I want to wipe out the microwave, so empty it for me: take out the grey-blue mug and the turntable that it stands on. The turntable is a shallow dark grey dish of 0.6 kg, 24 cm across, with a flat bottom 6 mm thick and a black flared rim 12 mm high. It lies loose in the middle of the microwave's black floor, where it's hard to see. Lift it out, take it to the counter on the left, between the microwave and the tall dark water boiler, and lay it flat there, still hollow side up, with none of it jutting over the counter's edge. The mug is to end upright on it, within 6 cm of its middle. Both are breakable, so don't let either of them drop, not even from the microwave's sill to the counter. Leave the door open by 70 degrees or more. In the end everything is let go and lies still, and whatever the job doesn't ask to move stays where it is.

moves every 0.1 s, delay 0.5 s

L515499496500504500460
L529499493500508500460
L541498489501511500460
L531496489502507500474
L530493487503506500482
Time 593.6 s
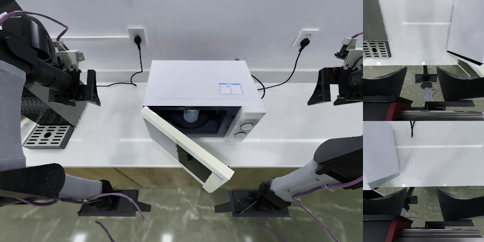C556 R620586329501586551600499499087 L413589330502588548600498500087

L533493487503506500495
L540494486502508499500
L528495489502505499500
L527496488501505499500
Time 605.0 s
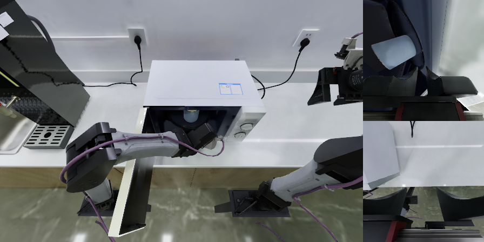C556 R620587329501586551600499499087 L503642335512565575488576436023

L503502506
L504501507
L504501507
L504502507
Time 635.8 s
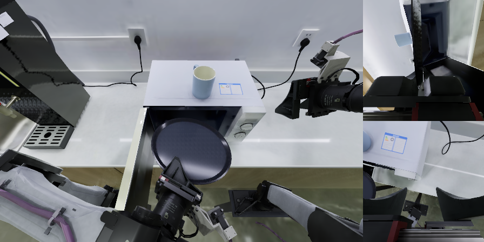C556 R583581319481566572597503524086 L496588279541537584478593470008

R498492503504499500500 L464437525516494488493
R499493502 L460443529516492488493
R499494501 L457450533516489491493
R499494501 L454457534516487493493
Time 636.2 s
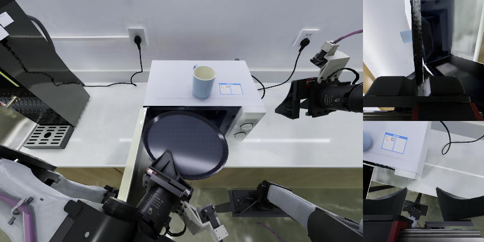C556 R583581320480566572597502525086 L491579281543536583478593471008

R499494501 L452464534516486496493
R499494501 L453468533515486497493
R499494501 L454470532515487498493
R499494500 L454472531514487499493
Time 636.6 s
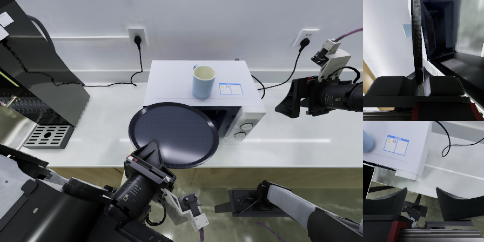C556 R583580320479565573597502526086 L482573285544535583482594470008

R499495500 L452474531513487501493
R500497500 L452476530512486503493
R500498500 L453479529510487505493
R499498500 L453483529509488506493
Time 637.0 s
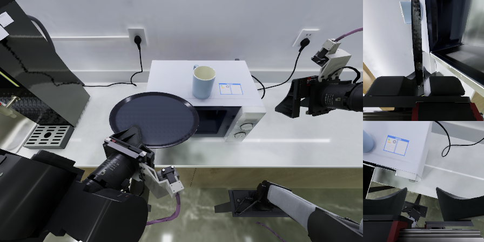C556 R583580320479564574597502526086 L470570294537534586487594468008

L457486526508489506493
L458488525507491507493
R500498500 L460490526507492507493
L466490523506494506493
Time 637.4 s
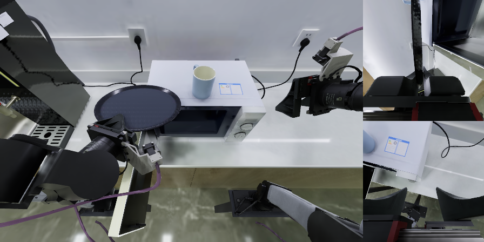C556 R583579320479564574597501526086 L457570303529534589493594467008

L468490523506496507493
L471490525506498505493
L475488523507499504493
L478490523507501504493
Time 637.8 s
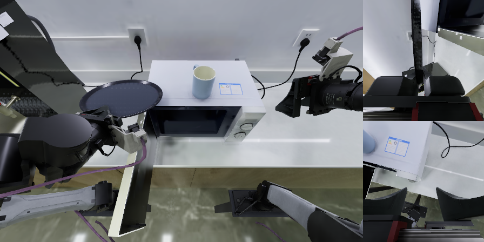C556 R583579320479563574597501526086 L444572312518534592498594466008

L482491525509502502493
L484490524509502502493
L486493524509502503493
L487495527509501504493
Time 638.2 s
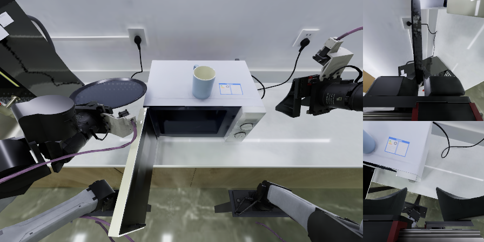C556 R583579320479563575597501526086 L431577320505537593499593463008

L486495527509501504493
L484498527509499504493
L483497528509498504493
L484494527510498505493
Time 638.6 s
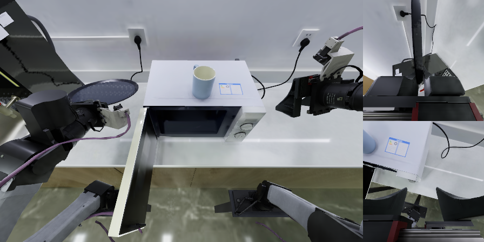C556 R583578320479563575597501526086 L422584328501538592502592461008

L485497525509498505493
L486500524509498505493
L487498521509499505493
L491502518509499505493
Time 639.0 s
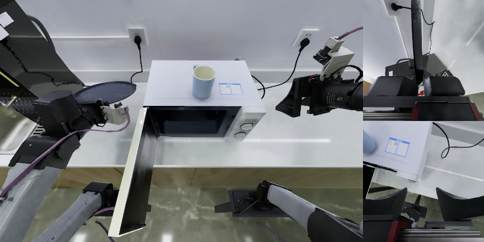C556 R583578320479563575597501526086 L416593336498540592504592460008

L494505515510500506493
L497504514509501506493
L497507512508500506493
L497508513509500505493
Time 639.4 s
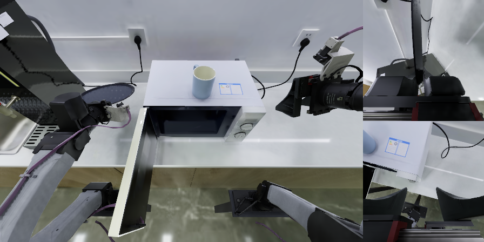C556 R583578320479563575597501526086 L411604343495541591506591460008

L497506513509500505493
L497508513508500505493
L496510514508500505493
L496509515509500505493
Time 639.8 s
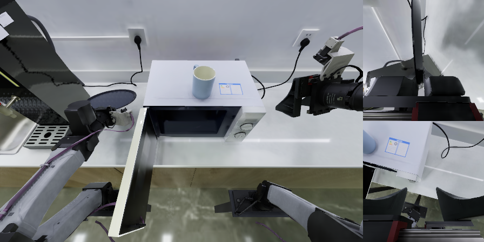C556 R583578320479563575597501526086 L410617346494542591506591459008

L497509514508500505493
L497506514508500505493
L497498514508500505493
L497493514509500505493
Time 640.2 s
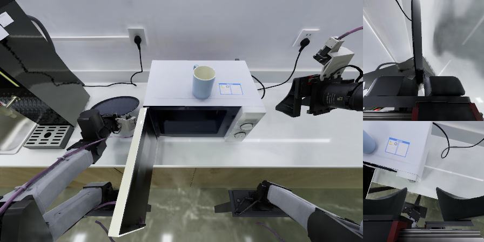C556 R583578320479563575597501526086 L410630347494542590506591458008

L497488514510500505493
L498489513510500505493
L498487511508500505493
L497488510507500505493
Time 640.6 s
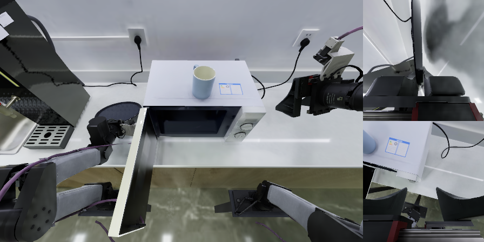C556 R583578320479563575597501526086 L410642348494544590506590457008

L498489510507500505493
L498492509506500505493
L498493508505500505493
L498495507505500505493
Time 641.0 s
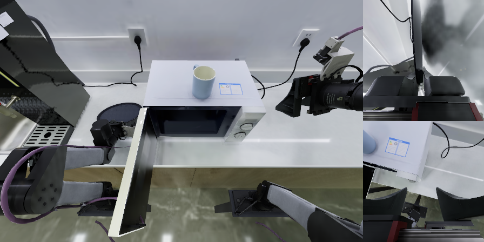C556 R583578320479563575597501526086 L410646349494541591506591459008

L498496507504500505493
L498495507504500505493
L498493506504500504493
L498491506504500504493
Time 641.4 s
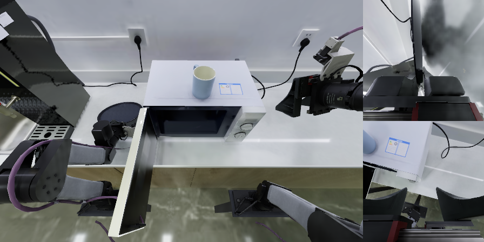C556 R583578320479563575597501526086 L410647350494539592505592461008

L498491506503500504493
L498490506503500504493
L498490506504500504493
L498490506504500504493
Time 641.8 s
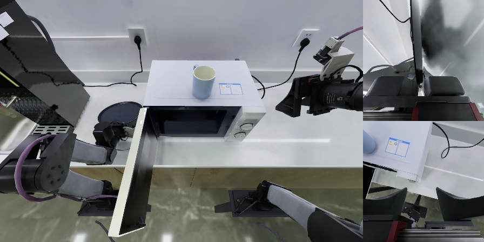C556 R583578320479563575597501526086 L410649350494538592505592462008

L498490506504500504493
L498490506504500504493
L498490506504500504493
L498490506504500504493
L498490506504500504493
L498490505503499504493
L498490505503499503493
L498490505503499502493
L498490505503499502493
L499490505503499502540
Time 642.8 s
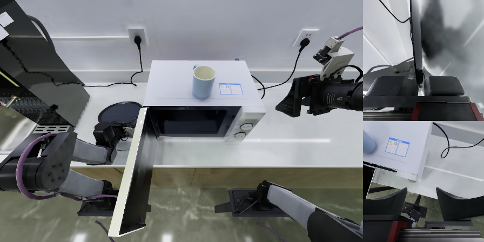C556 R583578320479563575597501526086 L410649351494538592504592462008

L498490505503499502540
L498491505503499501540
L499491505503499501540
L499492504503499501535
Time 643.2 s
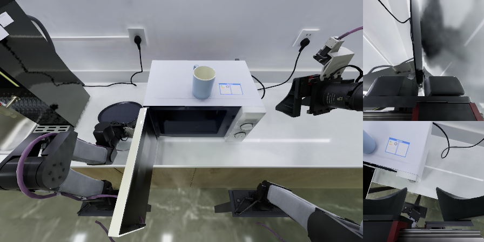C556 R583578320479563575597501526086 L410649351494538592503592462008

L498493504502499501516
L498494504
L498494504
L498494503
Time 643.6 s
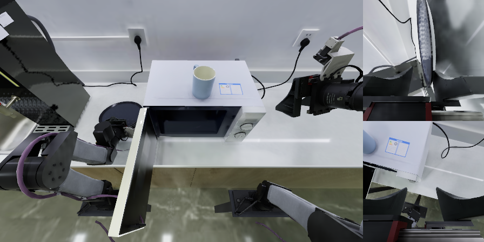C556 R583578320479563575597501526086 L410648351494537593502593463061

L498494503
L498494503
L498494503
L498494503
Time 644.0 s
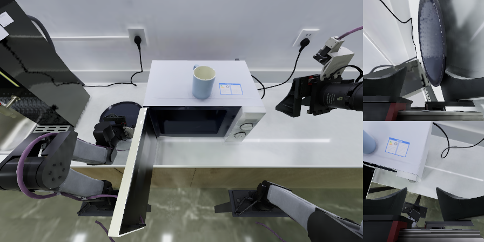C556 R583578320479563575597501526086 L410648351494537593502593463087

L498494504
L499497502497499501500
L499500501492499500500
L499497501491499499500
L498491504493499499500
L499493504492500499500
L499495503491500498500
L499494499492500498500
L499494494494499498500
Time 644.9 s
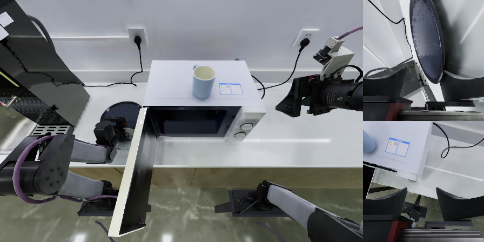C556 R583578320479563575597501526086 L410652349494546588502589454087

L501493490495500498500
L501492488496500498500
L501491488496500498500
L502490488497499498500
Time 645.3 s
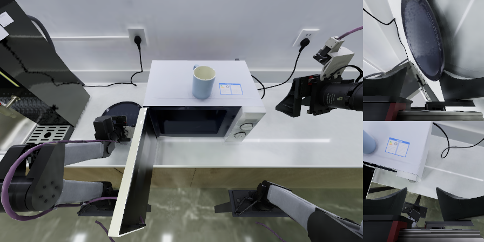C556 R583578320479563575597501526086 L409653348494559581503581441087

L504472492500497492500
L506454494504493486500
L508434501510490480500
L509428503512488476500
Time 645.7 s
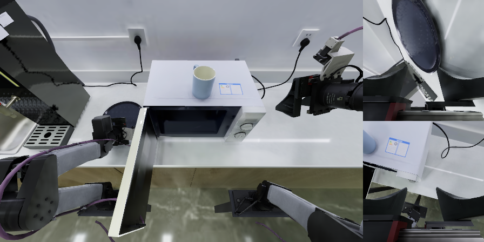C556 R583578320479563575597501526086 L409653343494566575503575434087

L511432501510488474500
L512436499509488472500
L518440499508490471500
L524442498507491471500
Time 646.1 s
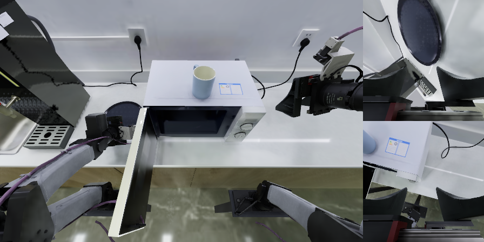C556 R583578320479563575597501526086 L410642339495567574509574434087

L532448498505492470500
L538452498504493469500
L540454498504493468500
L539456498502493468500
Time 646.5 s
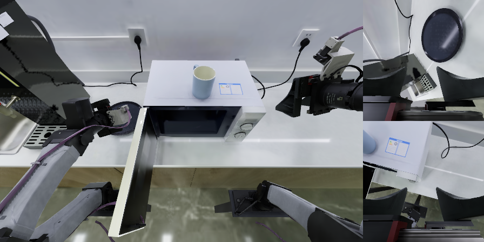C556 R583578320479563575597501526086 L412618340498557582532578446087

L537458499501492469500
L536460499500491470500
L539465498499491471500
L541469497498491473500
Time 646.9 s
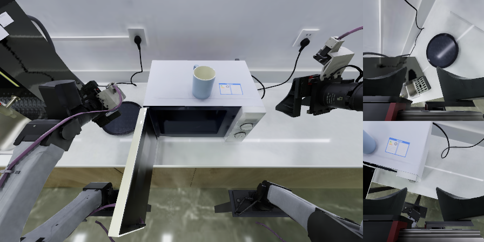C556 R583578320479563575597501526086 L420598339507548587555571456087

L541481495496492477500
L539490495494492482500
L536497495494493486500
L536500495494493488500
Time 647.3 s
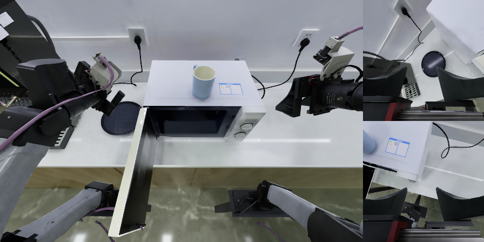C556 R583578320479563575597501526086 L434580339517539591574556463087

L537502494494493490500
L538502493494493491500
L526503497495493493500
L526503497495493493500
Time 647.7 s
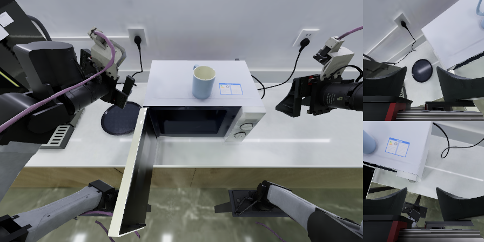C556 R583578320479563575597501526086 L449571337524534591585539463087

L530502495495494493500
L540501493495496493500
L529504496495495495500
L529504496495495494500
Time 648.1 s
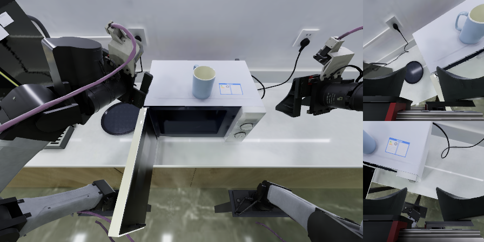C556 R583578320479563575597501526086 L463569334526535590588529463087

L533503495496495494500
L541501493496496493500
L531505495496496495500
L531505496496496495500
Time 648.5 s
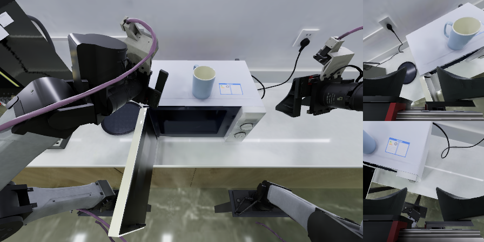C556 R583578320479563575597501526086 L474568332528536589590523463087

L534503494496496494500
L542502492495497493500
L532506494495496496500
L532507497496496496500
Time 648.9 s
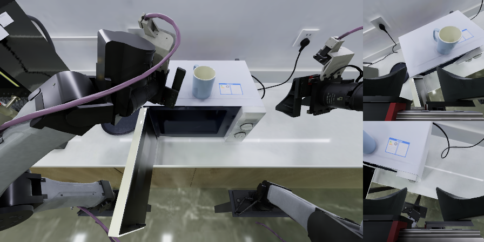C556 R583578320479563575597501526086 L485566330530536588591516463087

L532506498497496495500
L534506498497497495500
L529508499496497497500
L521510505497497499500
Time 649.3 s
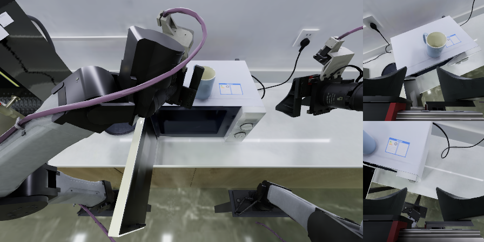C556 R583578320479563575597501526086 L496565327532537587592509463087

L515511509498498500500
L511512511
L511511510
L510511511
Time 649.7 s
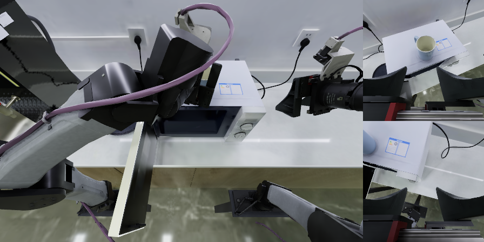C556 R583578320479563575597501526086 L506564327533536587593503464087

L510512511
L510512511
L510512510497500502500
L510512508497501502500
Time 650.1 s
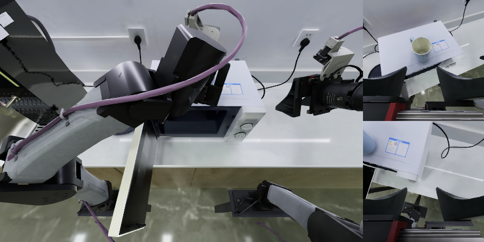C556 R583578320479563575597501526086 L510565328533536587593501464087

L508512505498501502500
L506513503498501503500
L506513503498501503500
L505514502497501504500
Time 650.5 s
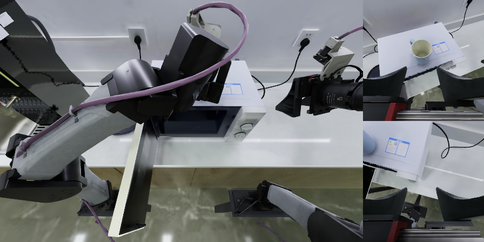C556 R583578320479563575597501526086 L512565331532536588594500466087

L505514502497501504500
L505514503497500504500
L505514503497500504500
L505514503498500503500
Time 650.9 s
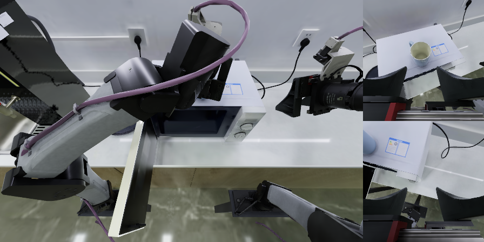C556 R583578320479563575597501526086 L513565332533535588594499466087

L504514503498500503500
L504514502498500503500
L503515502497500504500
L503516502497500504500
L503515502497500504500
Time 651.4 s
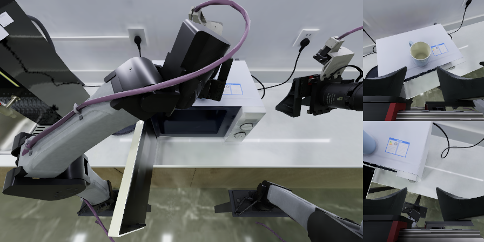C556 R583578320479563575597501526086 L513565332533536587594499465087

L503515502497500504500
L503515502497500504500
L503515502497500504500
L503515502497500504500
L504513502498500503500
L504510502
L502507501
L501505500
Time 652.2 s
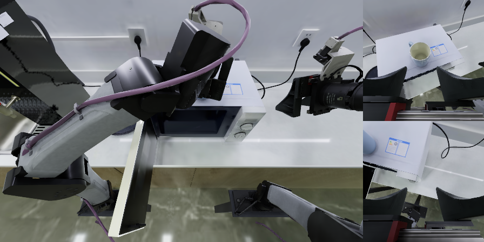C556 R583578320479563575597501526086 L513565332533535588594499465087

L501505500
L501505500
L501505500
L501505500
